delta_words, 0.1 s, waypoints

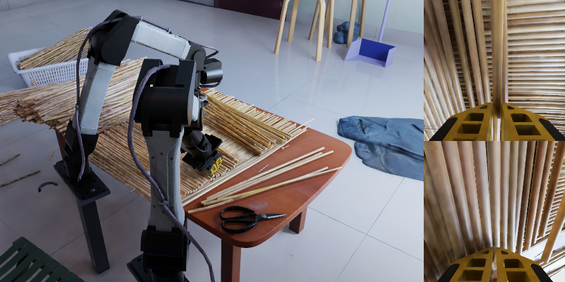R 3 643 883, 38 86 34, 62 -51 60, 0. L -76 625 1072, -7 100 -5, 75 9 66, 6. Camera 671, 0 53 85, 100 0 0

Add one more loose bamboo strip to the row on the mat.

R left 8 down 11 near 4 tipnear 2 ccw 1 tipleft 2 L right 1 down 3 away 2 ccw 3 tipright 1 close 5
